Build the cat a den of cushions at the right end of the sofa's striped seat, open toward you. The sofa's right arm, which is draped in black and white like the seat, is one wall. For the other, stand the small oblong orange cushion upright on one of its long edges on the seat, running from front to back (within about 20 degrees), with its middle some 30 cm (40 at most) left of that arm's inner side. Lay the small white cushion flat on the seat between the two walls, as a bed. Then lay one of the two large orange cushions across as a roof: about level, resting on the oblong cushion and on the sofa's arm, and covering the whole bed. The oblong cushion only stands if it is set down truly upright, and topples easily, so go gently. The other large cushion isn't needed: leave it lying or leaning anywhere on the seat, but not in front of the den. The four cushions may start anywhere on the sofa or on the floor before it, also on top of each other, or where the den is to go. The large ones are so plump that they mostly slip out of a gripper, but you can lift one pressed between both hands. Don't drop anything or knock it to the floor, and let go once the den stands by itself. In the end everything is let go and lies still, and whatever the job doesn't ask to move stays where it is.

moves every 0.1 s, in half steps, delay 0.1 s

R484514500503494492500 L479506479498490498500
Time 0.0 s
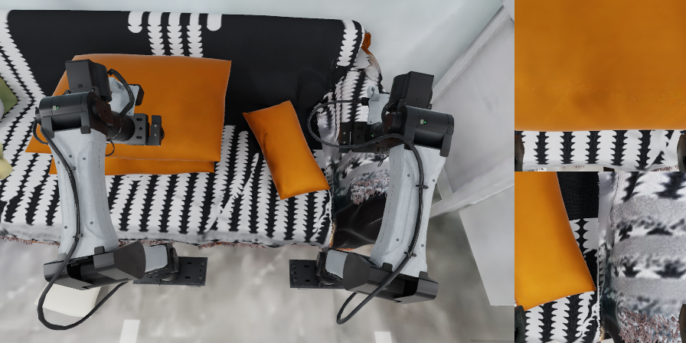C563 R567637344501587549600500499098 L432638347502588548600499498098

R465526499503486481500 L457512458495480497500
R465524499505486481500 L459512455495480497500
R470514500513488476500 L459508441495480497500
R474514504518490473500 L462506433497478496500
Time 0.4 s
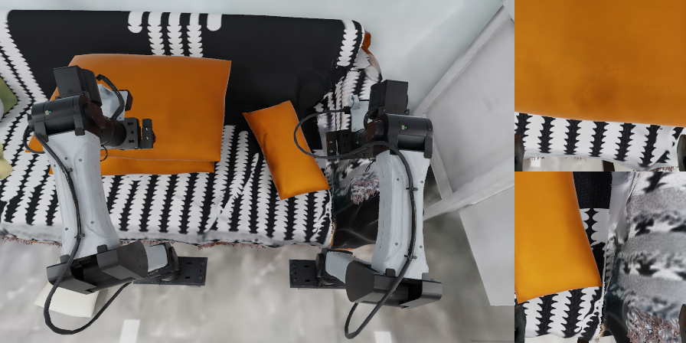C563 R561644343502588547599493509098 L424641343497589545600499509098

R466520505516488471500 L457512425495476495500
R465522507518488471500 L458516423493476493500
R469522511522488469500 L462518423493478493500
R473522508522490471500 L467518428493480493500
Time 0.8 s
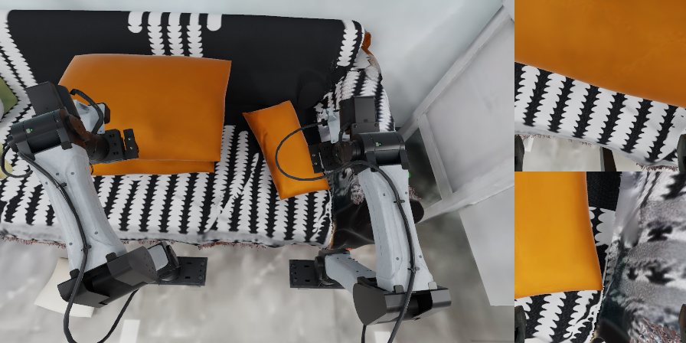C563 R552651342507586550595479523098 L413643333490591541596498528098

R473520508524490470500 L471520425493480493500
R471520508526490470500 L471518425495480493500
R473520508525492474500 L478518431495480493500
R473522506525492474500 L478520431495480493500
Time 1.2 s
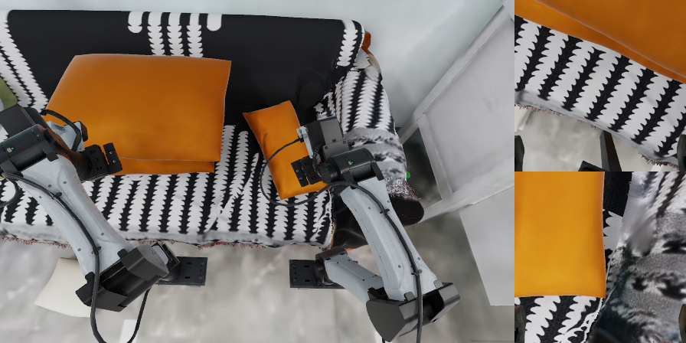C563 R544659340512582555587465534098 L404647322485593535590498544098

R471522506528490474500 L480520430495480493500
R471520506527490476500 L480520434497482492500
R470520504529490476500 L482520434497480494500
R470520504531492475500 L482520434497480494500
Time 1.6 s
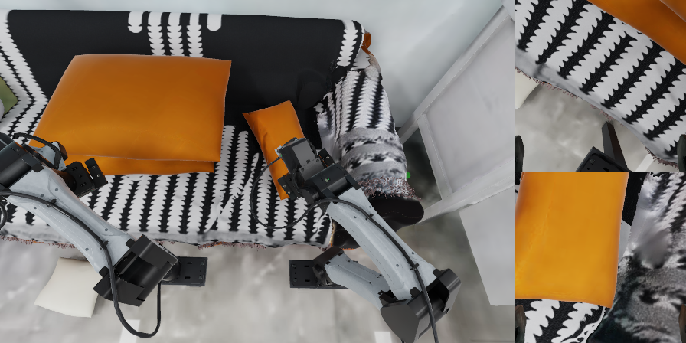C563 R537667338516577562577451541098 L396651311482594529581497558098

R472518502529492478500 L485518440497482494500
R474520500529492480500 L483518438499482496500
R472520500531492479500 L481520436499480496500
R473522498527492480500 L479520440499482496500
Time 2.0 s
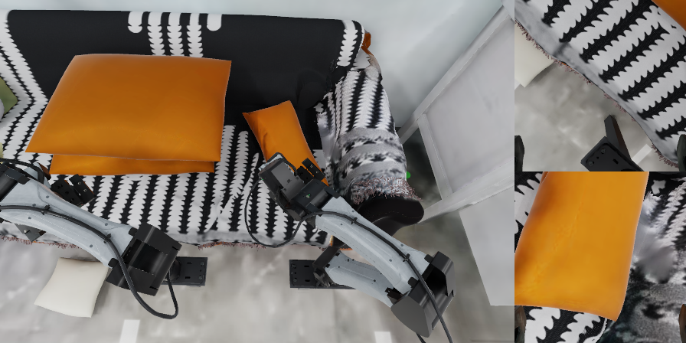C563 R530675336518569570564438545098 L391655299480595523570498571098

R475524498527492478500 L475518443500482498500
R477526497529492478500 L469520442500480498500
R479528495527490478500 L469524442499480496500
R483526494529490478500 L467528438499480496500
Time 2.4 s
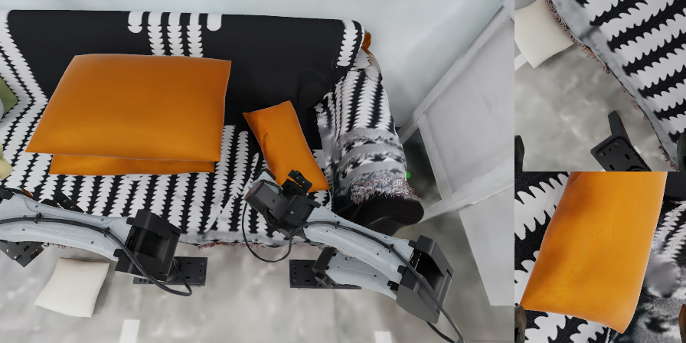C563 R525683332518562576550427547098 L385657288478596518558498582098

R487522496529492478500 L466528436500480498500
R489520496529490478500 L468526436498482498500
R497518496531492475500 L468526434498482498500
R506514497530490473500 L467526430498480498500
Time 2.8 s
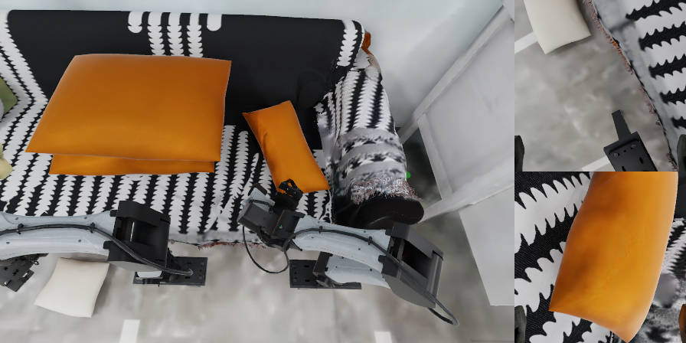C563 R522690330518553583537418544098 L380661277478597513545498589098

R510512497530492473500 L471528429498480498500
R514506498530492471500 L473528429498480498500
R514502498528492474500 L476526433498484498500
R516498500527494476500 L479524438498486498500
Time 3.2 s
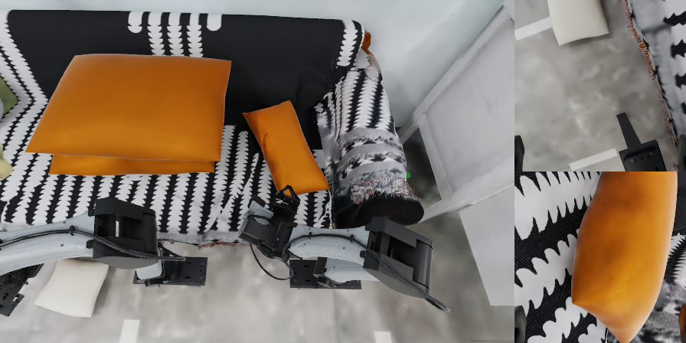C563 R524695328518543588523411539098 L375665265477597510532498595098

R514492500525496480500 L483520450496490501500
R512490502522496483500 L486516460496492501500
R510488501520498483500 L491512467498494500500
R510488501518498485500 L494514471500494498500
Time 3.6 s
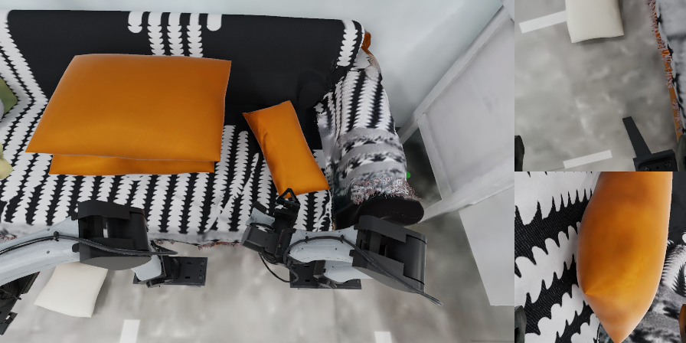C563 R526697327518536591514407534098 L372667258476597507525500597098

R508488499516498486500 L494514475500496498500
R512490500516500487500 L495512479498496498500
R510490501514500488500 L497510478
R512490498514500488500 L497510478500496498500
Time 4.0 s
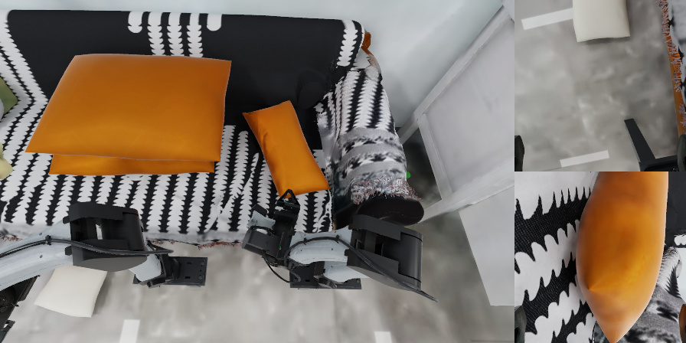C563 R526698327518533593510406532098 L371669254475597505522500598098

R510488499514498488500 L499510478
R510488499514500488500 L498508484500498498500
R508488501513500490500 L499504490
R506486501511502492500 L499502494
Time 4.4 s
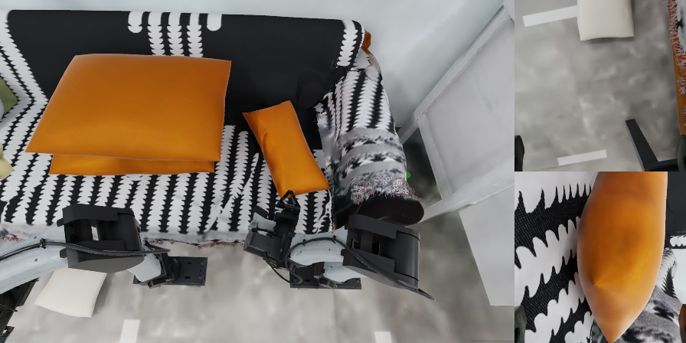C563 R526698326518531593507405530098 L371670252476597505520500598098

R506484501511502492500 L501502494
R508484501511502492500 L501502496
R506488501509502495500 L503502495
R506492501505502495500 L501502496
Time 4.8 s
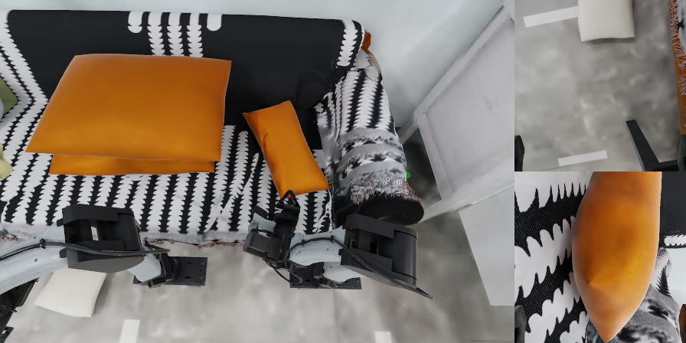C563 R527697327519527594506404526098 L370670252476597505520500598098

R504496499
hold
hold
hold
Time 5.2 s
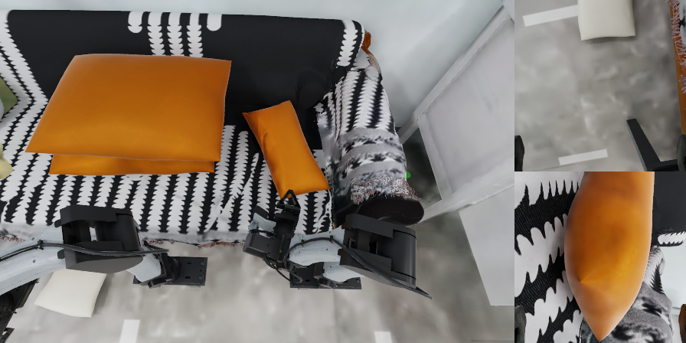C563 R527696327519525595505403525098 L371670251476597505520500598098

hold
R501502508 L490524497508494499500
R502502514 L477552493514488500500
R504504516 L475556494516488500500
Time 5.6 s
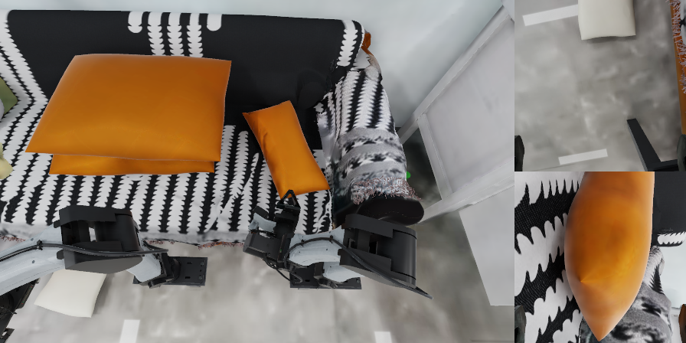C563 R527696327519525595503403525098 L370672250477597505519499598098

R501502520 L468568501520486501500
R495500523499498508500 L462570504525484504500
R492500525499496510500 L456578504527480506500
R488500528497494510500 L456586502531478506500
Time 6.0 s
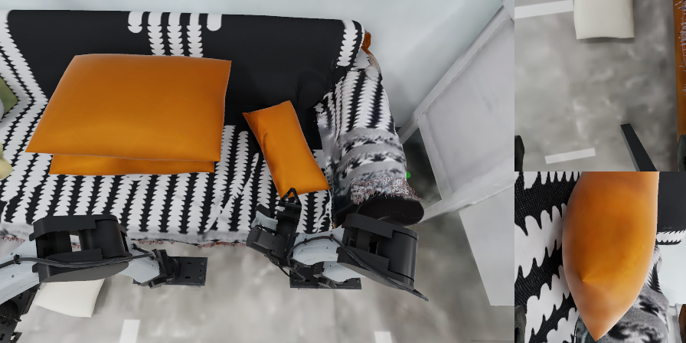C563 R530697329522524594500403525098 L366684248479597512513491599098

R484498531498494512500 L454584503531478508500
R482498531498494512500 L454582505530476510500
R484500531499492510500 L454582507530476510500
R486502528499492508500 L457582508532476509500
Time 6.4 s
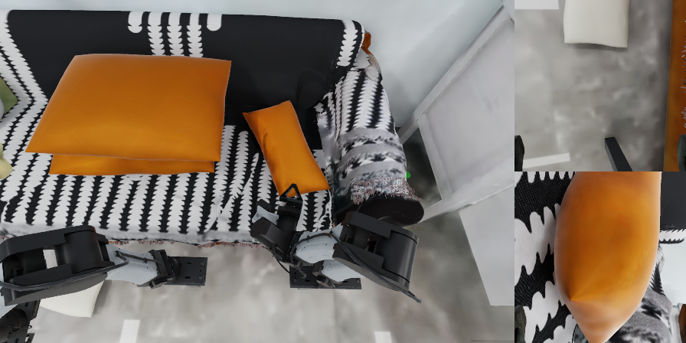C563 R530697333523525594502403525098 L361698247477595521503479598098

R486500530499490510500 L456584506532476511500
R482494531500490512500 L458584506532476511500
R483494533502490512500 L461584508532478509500
R482494531502490512500 L461582510532478511500
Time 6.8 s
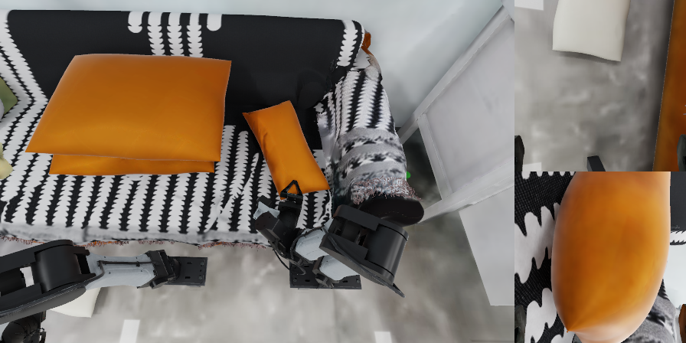C563 R531698337524526594501404526098 L356713245473592529494468594098

R485496533502490512500 L463582511532476511500
R485492533504490514500 L468582513532476511500
R485492533504490512500 L467582511532476511500
R482490529504490512500 L467582511534476511500
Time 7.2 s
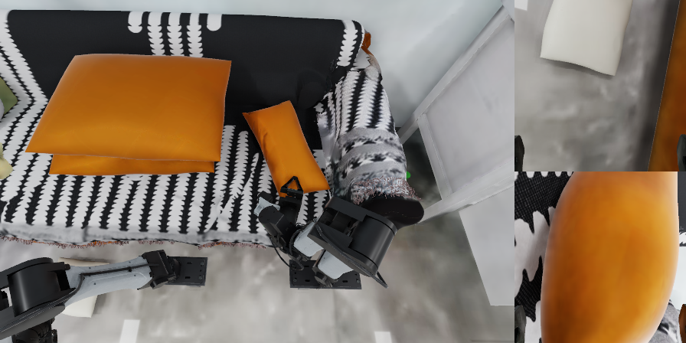C563 R532700340524527593501404528098 L352727245468587537485457589098

R482486527504488514500 L470582513534476511500
R480486527504488514500 L472580514534476511500
R481488523506490511500 L470576513532476513500
R479488519506490511500 L469574511532476513500
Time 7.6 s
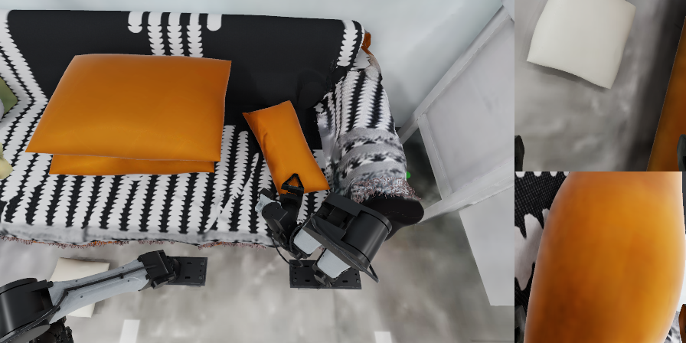C563 R533700342524528593501404528098 L350743245462582544476446581098

R478486517506490511500 L467574509533476515500
R480486515506490511500 L464572505533476515500
R482486515506492511500 L464570503531476518500
R482486513506492511500 L466568505531476518500
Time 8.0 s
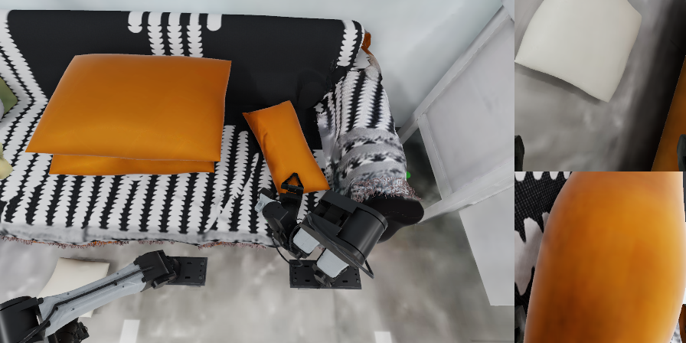C563 R532700343522528593501404528098 L348758245455575548469436570098

R484486513505492509500 L471568506531476518500
R487488508505494507500 L473568508533476517500
R491490505503496506500 L475568508533476517500
R494496503 L479568507533476517500
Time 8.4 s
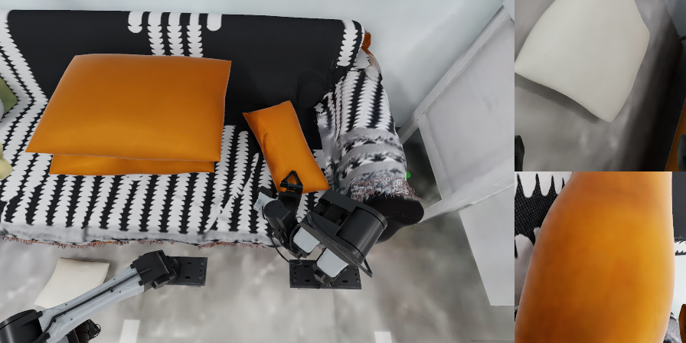C563 R530699344518527595504404526098 L346773245446567550464427558098

L481568507533476517500
L485566508535478517500
L487560510533478517500
L489548510531482518500
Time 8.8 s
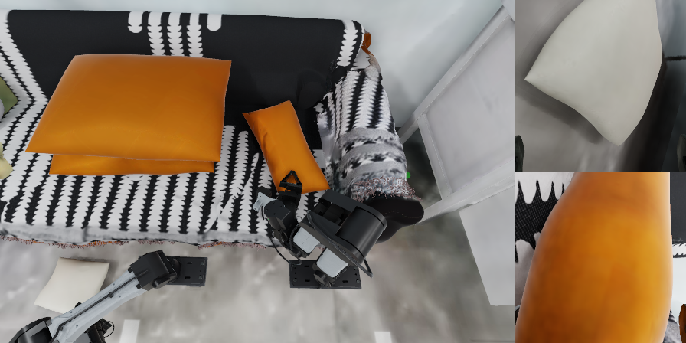C563 R530699344518527595504404527098 L346788245437559550460420544098

L492536511529484516500
L491524509524488515500
L493516509522490513500
L496510511520492513500
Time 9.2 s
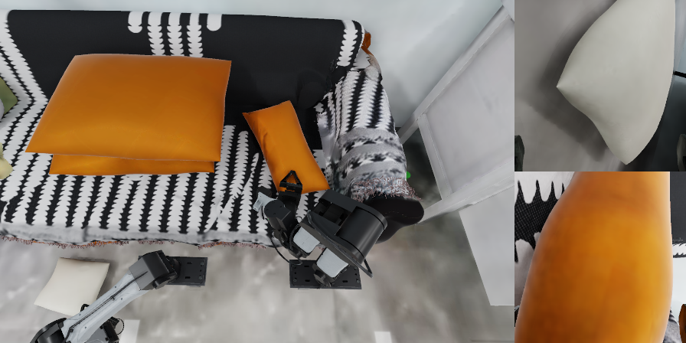C563 R530699344518527595504404527098 L345796245430552549460415534098

L498508512518494512500
L502506514518496510500
L502506514515498508500
L502504512515498508500
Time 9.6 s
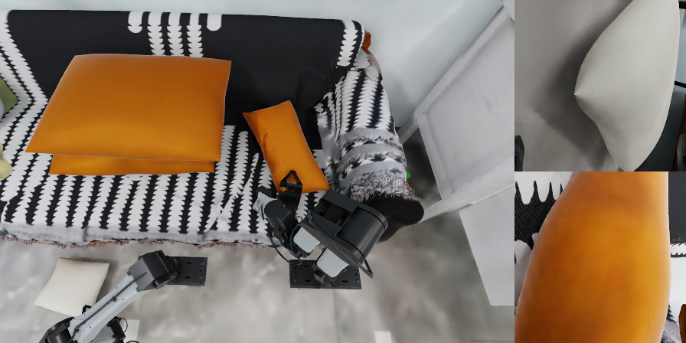C563 R530698344518527595504404526098 L345799245427548548461413529098

L504506514515498508500
L506504515515500508500
L507500517513502506500
L505494518511502506500
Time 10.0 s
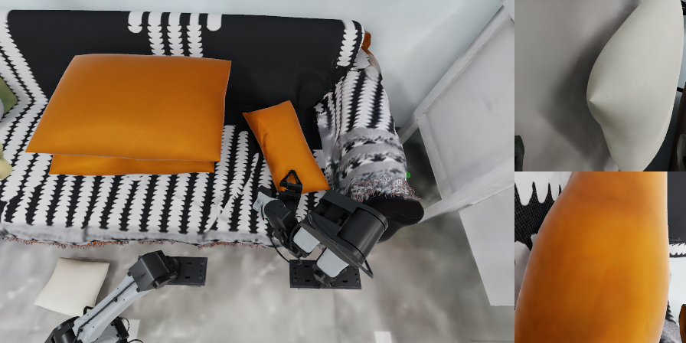C563 R530698344518527595505404526098 L345801244425546548462411526098

L504492516509502505500
L505494518509504505500
L507494519509504505500
L507496517508504503500
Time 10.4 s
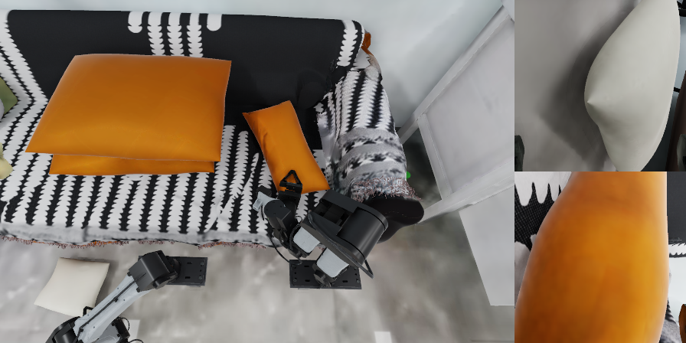C563 R530698344518527595505404526098 L345801245425544548463410524098

L506496513506502501500
L501496508
L501498504
L501500504
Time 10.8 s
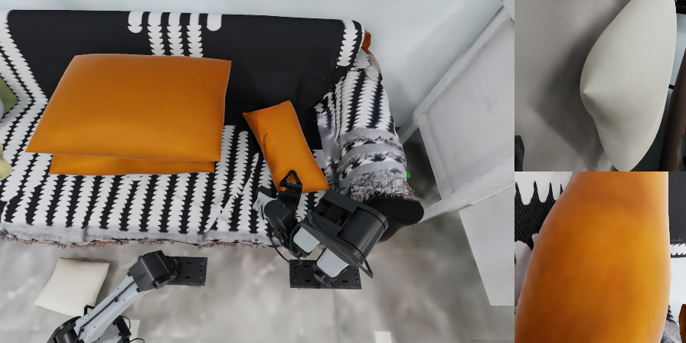C563 R530698344518527595504404527098 L345800246424542550464409522098

L503500504
hold
R502500500500502500460 L482500513500500502500
R502500500500502500460 L458500520501500506500
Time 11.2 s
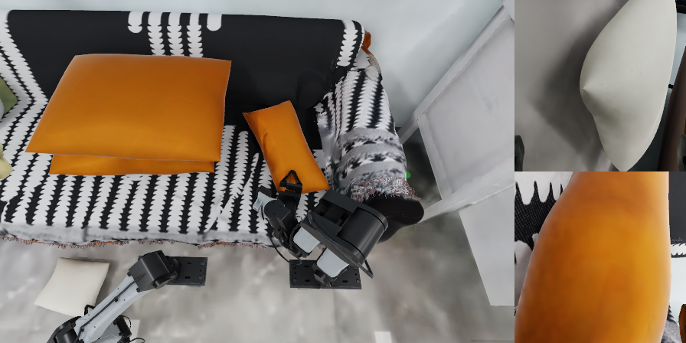C563 R530699344518527595504404527079 L346800246424542550464409521098

R502498500500502500460 L439500527501500508500
R502498500502500500460 L430500531501500510500
R502498500502500500460 L430498520501496508500
R502498500502500500460 L433498510499492508500
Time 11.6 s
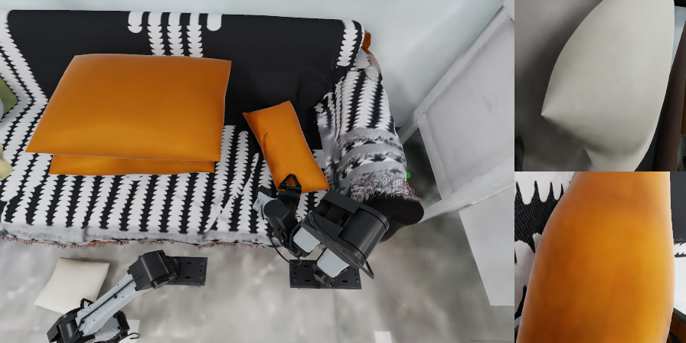C563 R530699344518527595504404527075 L337800253425537554469407520098

R502486500 L440498505499490506500
R502474500 L448498502497490505500
R500460500 L459500498497492505500
R500454500 L465500493494492503500
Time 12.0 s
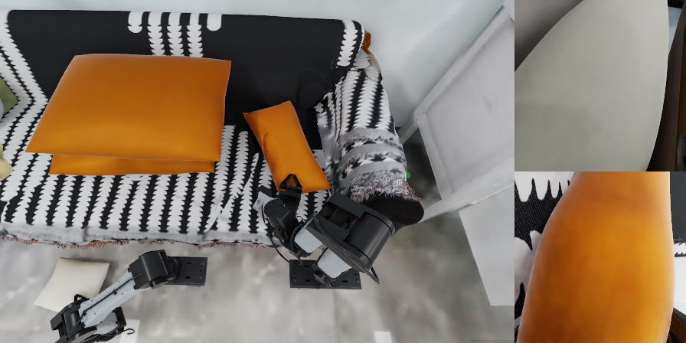C563 R530696344518527595504404527075 L331800256424534555471406518098

R498458502 L470500490494492503500
R497470505 L476500491494492503500
R495476505 L480500491494492503500
R495476505 L482502490492494503500
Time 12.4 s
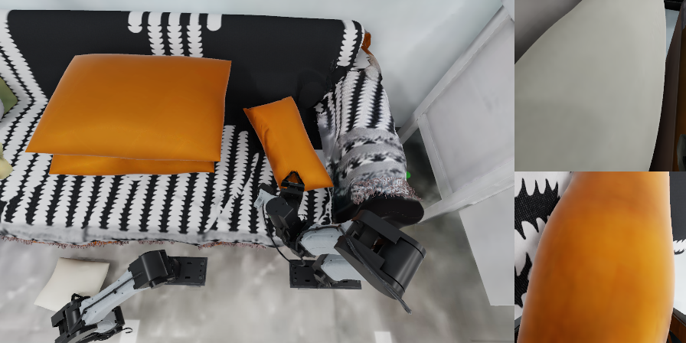C563 R531692344518528594504404527074 L329800256423533554471406517098

R493468507 L484502488492494503500
R491462507505500505490 L482502488492494503500
R491460509505500505490 L484502488492494503500
R491464507505500505490 L487500492494496503500
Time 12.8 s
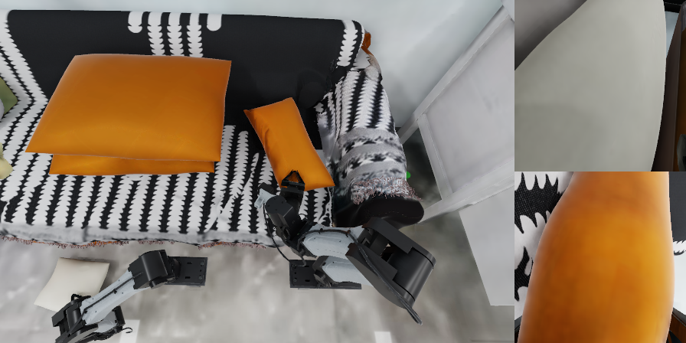C563 R531690343519528594503404528074 L328800256422534553471406518098

R491470507505500505490 L491500495
R491476507505500505490 L495500497
R489478510505500505490
R489476510507500507490
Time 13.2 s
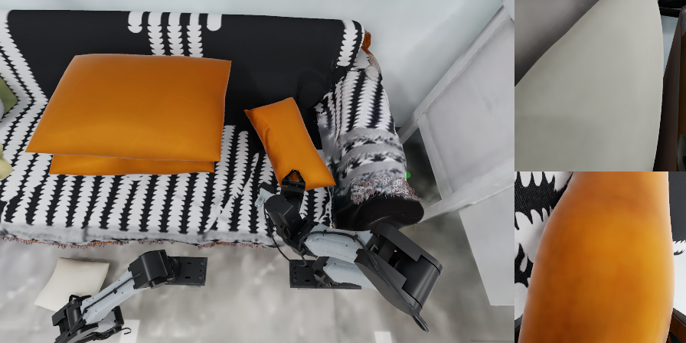C563 R531690343519529594501405530074 L327800255421534551472406519098

R487474510509500509490
R489476510507500509490
R493480507507500507490
R495484505507500507490
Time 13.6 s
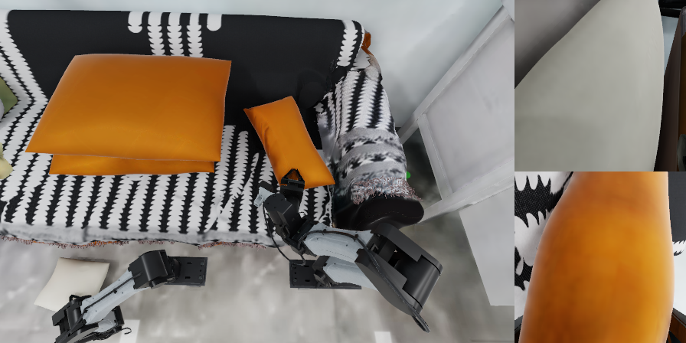C563 R530688344519529594502404529074 L327800255421534551472406519098

R496490503505500503490
R498494502
R498496502
hold
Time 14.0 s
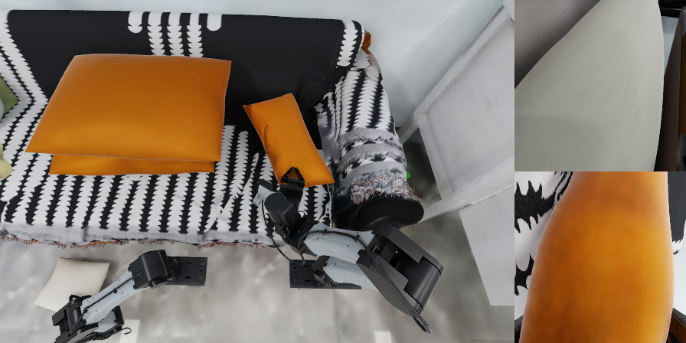C563 R530686344518527595504404527074 L327800255421534551472406519098

hold
hold
hold
hold
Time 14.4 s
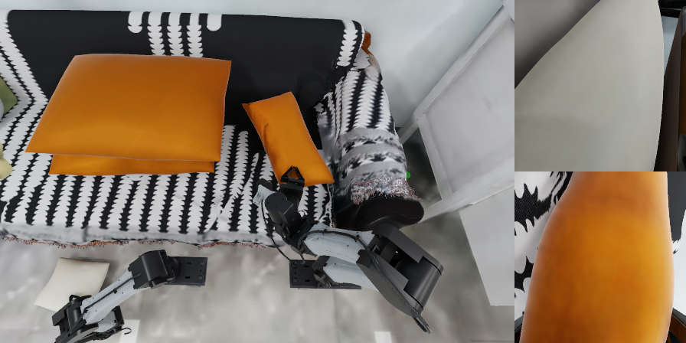C563 R530686345518526595505404526074 L327800255421534551472406519098

hold
R488484498500508500490 L500500500500500500460
R475464498502514502490 L500500500500500500460
R474442504504524501490 L500500500500500498460
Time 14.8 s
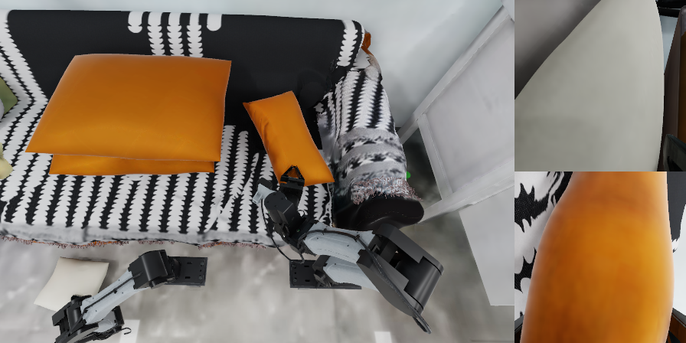C563 R528682346520525595507403524073 L327799255421533552473406519074

R482440503502532500490 L504506499499498496460
R509446505497538492490 L504506501499498496460
R527450504492542487490 L504506499499498496460
R534478495489532483490 L504506499
